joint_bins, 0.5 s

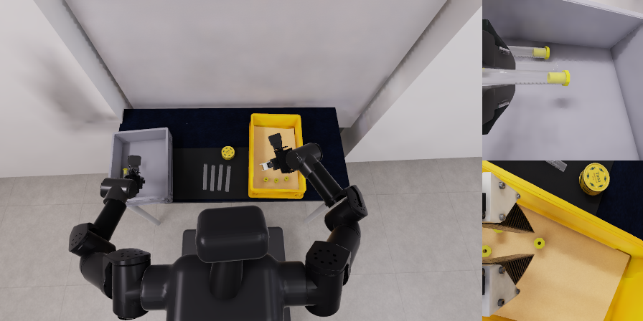R joints -43 -34 50 -77 -71 63 -21, 551 -192 106, 35 14 -93, 36 -93 0, 35. L joints -23 47 -37 -71 56 42 26, 489 504 72, 47 34 -81, 8 -93 -35, 18. Camera 21 -29 1385, 39 -1 -92, -1 -100 1

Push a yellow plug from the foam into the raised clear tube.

128 128 128 128 128 128 128 110 119 107 116 175 108 102 108 26
